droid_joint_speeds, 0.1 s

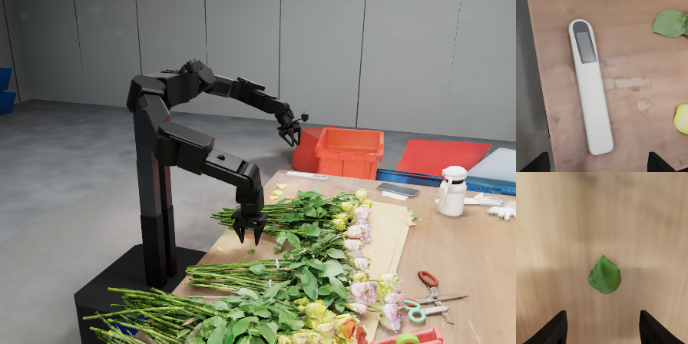R joints -71 46 87 -52 -16 72 20, 480 -425 45, 0 -2 -100, 100 -1 0, 45. L joints 37 -69 -51 112 83 27 -50, 418 323 147, 46 -24 -85, -18 -97 17, 59. Camera 973 -1739 788, -31 89 -34, 94 33 0

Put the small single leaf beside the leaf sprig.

[0.00, 0.00, 0.00, 0.01, 0.01, 0.00, -0.01, 0.55, 0.00, 0.00, 0.00, 0.00, 0.00, 0.00, 0.00, 0.40]
